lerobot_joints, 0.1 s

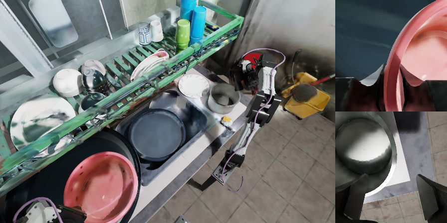R joints -68 116 112 -63 -23 -42, 213 -631 161, 50 -18 -85, -36 -93 -1, 80. L joints 40 88 99 -63 34 17, 322 392 285, 75 -9 -66, 10 -97 24, 19. Camera 72 188 966, 37 -39 -84, -73 -68 0
{"right_j1.pos": -68.0, "right_j2.pos": 116.2, "right_j3.pos": 112.0, "right_j4.pos": -63.2, "right_j5.pos": -22.9, "right_j6.pos": -41.6, "right_grip.pos": 92, "left_j1.pos": 40.4, "left_j2.pos": 88.3, "left_j3.pos": 98.8, "left_j4.pos": -62.9, "left_j5.pos": 33.7, "left_j6.pos": 17.1, "left_grip.pos": 22}

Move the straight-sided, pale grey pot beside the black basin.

{"right_j1.pos": -66.5, "right_j2.pos": 119.0, "right_j3.pos": 115.7, "right_j4.pos": -65.0, "right_j5.pos": -20.6, "right_j6.pos": -37.4, "right_grip.pos": 92, "left_j1.pos": 40.4, "left_j2.pos": 88.3, "left_j3.pos": 98.8, "left_j4.pos": -62.9, "left_j5.pos": 33.7, "left_j6.pos": 17.1, "left_grip.pos": 0}
